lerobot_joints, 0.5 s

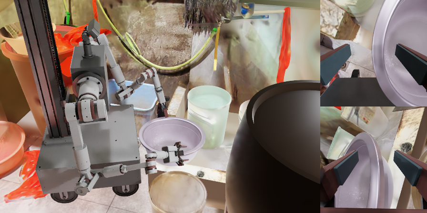R joints 93 -82 -69 -108 54 76 2, 482 -293 418, 68 52 -51, 3 -72 -69, 65. L joints -108 -98 146 -117 -3 122 -64, 429 101 411, 23 -10 -97, 8 -99 12, 77. Camera 161 -1553 1618, 11 82 -56, 99 -14 0
{"right_j1.pos": 92.6, "right_j2.pos": -81.6, "right_j3.pos": -69.1, "right_j4.pos": -108.1, "right_j5.pos": 54.3, "right_j6.pos": 76.1, "right_j7.pos": 2.2, "right_grip.pos": 83, "left_j1.pos": -107.8, "left_j2.pos": -98.3, "left_j3.pos": 146.1, "left_j4.pos": -117.4, "left_j5.pos": -2.9, "left_j6.pos": 121.9, "left_j7.pos": -64.1, "left_grip.pos": 98}

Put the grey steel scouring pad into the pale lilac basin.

{"right_j1.pos": 112.7, "right_j2.pos": -86.5, "right_j3.pos": -73.2, "right_j4.pos": -106.9, "right_j5.pos": 23.6, "right_j6.pos": 99.3, "right_j7.pos": 40.6, "right_grip.pos": 84, "left_j1.pos": -117.7, "left_j2.pos": -98.6, "left_j3.pos": 133.3, "left_j4.pos": -113.8, "left_j5.pos": -14.2, "left_j6.pos": 130.8, "left_j7.pos": -56.7, "left_grip.pos": 99}
